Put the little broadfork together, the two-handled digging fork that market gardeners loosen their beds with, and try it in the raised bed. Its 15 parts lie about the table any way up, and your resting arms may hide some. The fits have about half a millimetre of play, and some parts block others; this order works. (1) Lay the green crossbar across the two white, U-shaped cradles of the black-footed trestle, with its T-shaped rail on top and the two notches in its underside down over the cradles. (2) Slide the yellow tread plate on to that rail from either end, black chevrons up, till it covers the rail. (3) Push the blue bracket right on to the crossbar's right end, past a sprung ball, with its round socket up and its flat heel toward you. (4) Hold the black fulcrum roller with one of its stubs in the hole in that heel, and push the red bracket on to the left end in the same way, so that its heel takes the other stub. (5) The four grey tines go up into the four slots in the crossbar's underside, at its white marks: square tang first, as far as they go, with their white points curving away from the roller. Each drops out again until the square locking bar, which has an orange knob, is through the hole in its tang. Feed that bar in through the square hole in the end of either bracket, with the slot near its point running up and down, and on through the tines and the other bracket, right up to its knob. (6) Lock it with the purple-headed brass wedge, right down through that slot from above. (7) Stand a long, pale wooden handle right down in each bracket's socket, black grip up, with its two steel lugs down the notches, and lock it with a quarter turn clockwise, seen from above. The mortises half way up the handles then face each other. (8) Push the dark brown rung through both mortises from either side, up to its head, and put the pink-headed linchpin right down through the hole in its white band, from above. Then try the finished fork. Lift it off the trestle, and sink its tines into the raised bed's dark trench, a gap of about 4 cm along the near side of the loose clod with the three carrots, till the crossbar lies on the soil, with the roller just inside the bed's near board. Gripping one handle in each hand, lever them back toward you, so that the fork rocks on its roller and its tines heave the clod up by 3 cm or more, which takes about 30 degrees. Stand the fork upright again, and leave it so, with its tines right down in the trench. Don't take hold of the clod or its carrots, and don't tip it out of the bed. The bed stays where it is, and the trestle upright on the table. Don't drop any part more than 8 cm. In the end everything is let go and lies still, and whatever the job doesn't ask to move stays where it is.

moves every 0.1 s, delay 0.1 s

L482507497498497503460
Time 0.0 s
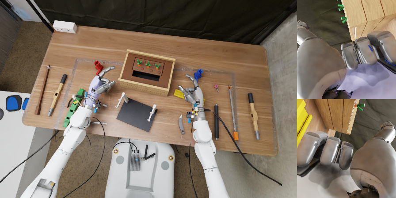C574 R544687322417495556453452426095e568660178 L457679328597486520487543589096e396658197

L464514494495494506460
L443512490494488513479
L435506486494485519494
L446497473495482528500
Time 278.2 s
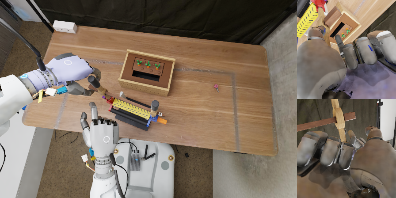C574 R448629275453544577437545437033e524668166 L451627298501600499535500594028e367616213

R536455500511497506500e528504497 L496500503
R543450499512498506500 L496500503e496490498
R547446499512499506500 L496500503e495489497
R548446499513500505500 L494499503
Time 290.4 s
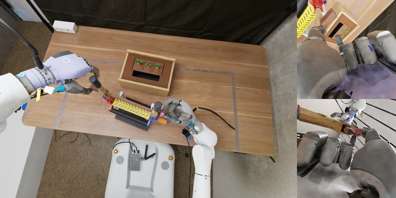C574 R514633272417454468537497407017e549668170 L450626298500600500534500594029e366612213

hold
R501501500500500500517
R500501500500500500517
R500501501499500500513
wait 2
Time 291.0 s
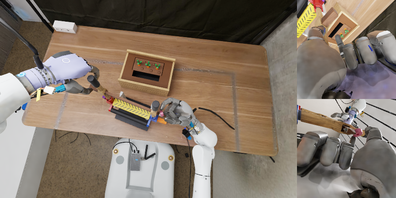C574 R514634272417454468538496407029e549668170 L450626298500600500534500594029e366613213

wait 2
R512496505 L489491505494497488509
R524494510 L478482510489494476509
R530492513 L475473516489492467505
R530492514 L484469515490494462500
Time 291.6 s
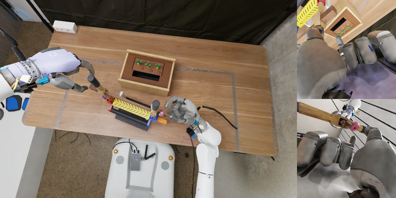C574 R520632274417453468538496408030e553667171 L446621300523597490530502595036e365615210

R510487510500509484500e534492490 L499482507490497460500
R491482507499517468500e546489466 L511495501489499460500
R479475492503520462507 L519504490488503467500
R477473487506522462507 L522503484489506473500
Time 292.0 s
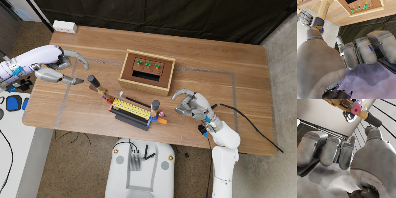C574 R523627280403480485518486403031e565663166 L447614302569569478529501596036e369629206

R480468482511521468500 L514500490495504485500
R482463478514518473500 L504501498498501496500
R489478484508509486500
R494491491503502496500
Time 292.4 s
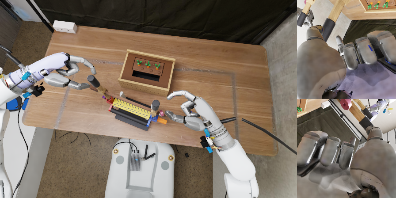C574 R516616275403522514485498401035e575658152 L452614299579554470533503594036e373637204

hold
hold
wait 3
R493501501 L504506496500499498500
R487502502 L508511493500499496500
